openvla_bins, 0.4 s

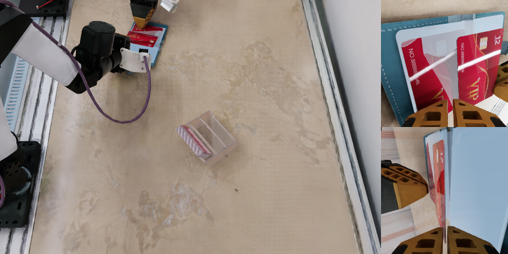R -176 -229 912, 26 -52 82, -17 81 57, 1. L -141 -296 953, -19 91 38, -19 34 -92, 0. Camera 753, 1 -44 -90

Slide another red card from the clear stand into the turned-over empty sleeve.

128 128 128 128 128 128 0 127 129 132 131 127 128 0
